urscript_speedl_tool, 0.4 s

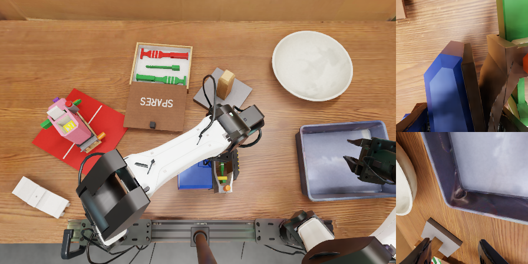R 399 629 151, -16 85 50, -20 47 -86, 39. L 34 703 166, -15 99 8, 97 17 -16, 45. Camera 816, 1 95 30, 100 -1 0

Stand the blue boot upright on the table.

speedl(in_tool([0.000, 0.000, 0.000, 0.00, 0.00, 0.00]), a=5) # right
rq_move(154) # right
speedl(in_tool([-0.014, 0.019, -0.018, -0.50, 0.21, 0.39]), a=5) # left
rq_move(254) # left
